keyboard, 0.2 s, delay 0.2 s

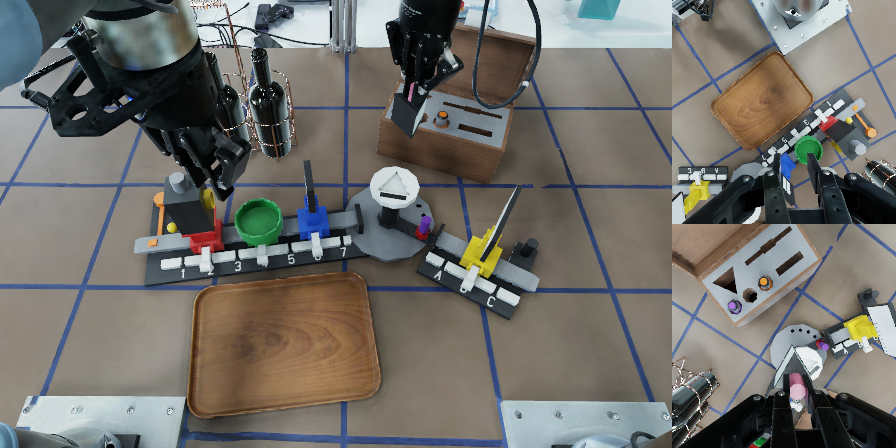R 114 416 501, 0 100 0, 56 0 -83, 17. L -145 370 294, 1 100 0, -86 0 52, 33. Camera 702, -1 84 54, 100 1 0

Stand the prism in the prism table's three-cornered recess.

R> a1 f11 s7 q13 x17 L> x1
